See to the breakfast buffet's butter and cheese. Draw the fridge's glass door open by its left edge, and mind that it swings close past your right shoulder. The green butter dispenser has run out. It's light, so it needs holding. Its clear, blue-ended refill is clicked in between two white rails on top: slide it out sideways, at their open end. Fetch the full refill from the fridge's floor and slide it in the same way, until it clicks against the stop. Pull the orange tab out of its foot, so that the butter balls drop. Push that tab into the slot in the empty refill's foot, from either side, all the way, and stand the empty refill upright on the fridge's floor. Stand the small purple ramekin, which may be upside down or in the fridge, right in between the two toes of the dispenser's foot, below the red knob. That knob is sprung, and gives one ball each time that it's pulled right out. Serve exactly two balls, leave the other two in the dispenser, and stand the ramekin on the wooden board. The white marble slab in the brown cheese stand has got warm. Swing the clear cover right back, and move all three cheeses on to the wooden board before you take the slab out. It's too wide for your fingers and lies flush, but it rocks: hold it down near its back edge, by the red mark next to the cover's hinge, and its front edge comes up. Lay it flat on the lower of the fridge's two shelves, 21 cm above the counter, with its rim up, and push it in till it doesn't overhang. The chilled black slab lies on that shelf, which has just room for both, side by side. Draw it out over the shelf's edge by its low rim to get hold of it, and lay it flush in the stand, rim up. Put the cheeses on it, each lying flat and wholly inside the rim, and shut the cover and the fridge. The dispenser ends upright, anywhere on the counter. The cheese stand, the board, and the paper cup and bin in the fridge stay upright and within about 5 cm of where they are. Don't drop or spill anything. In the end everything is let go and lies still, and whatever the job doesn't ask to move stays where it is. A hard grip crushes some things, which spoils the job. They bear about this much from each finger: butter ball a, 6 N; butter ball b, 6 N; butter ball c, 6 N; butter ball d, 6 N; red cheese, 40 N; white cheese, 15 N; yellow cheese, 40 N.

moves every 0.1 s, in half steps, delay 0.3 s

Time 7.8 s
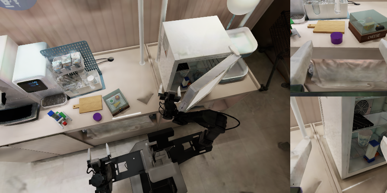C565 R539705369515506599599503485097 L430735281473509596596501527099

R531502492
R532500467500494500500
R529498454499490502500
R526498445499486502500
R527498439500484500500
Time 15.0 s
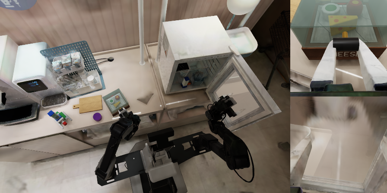C565 R639706342590505542542499409097 L454768352447530579583501556032

L498500501500498500506
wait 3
L496484505
L493466510499500498500
L484436520497500497500
L477408531497498495500
L469394545500496492500
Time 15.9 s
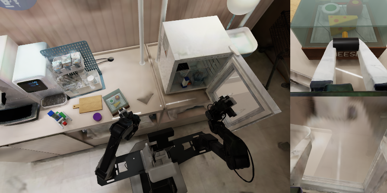C565 R639706342590505542542499409097 L454768352447531579583501555032

L463392552502494492500
L457404559502494492500
L454414562500496494500
L450426567499496496500
L447434570497496495500
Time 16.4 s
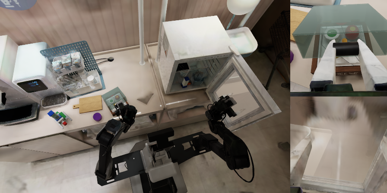C565 R639706342590505542542499409097 L449751360449539577584502554032

L445446572495496495500
L444454576497496497500
L441468579497498497500
L440478581495498496500
L439490578495496496500
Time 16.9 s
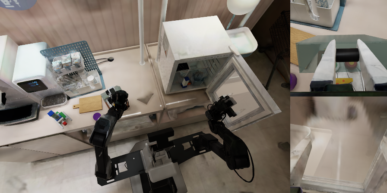C565 R639706342590505542542499409097 L439736376451545575584500555032

L441500577494496498500
L451508563494498498500
L458512553
L465514542496498499500
L466516538494498498500
